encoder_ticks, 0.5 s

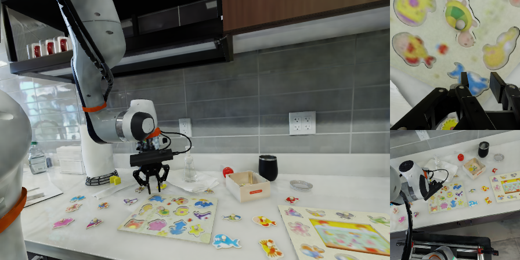R joints 3 7 11 -152 -2 164 -28, 434 115 64, 9 3 -100, -69 72 -4, 29. Camera -8 -313 352, 88 46 -11, 46 -89 -7
2084,2127,2172,323,2021,3912,1728,29

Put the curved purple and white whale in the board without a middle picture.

2144,2155,2231,379,1985,3836,1687,29
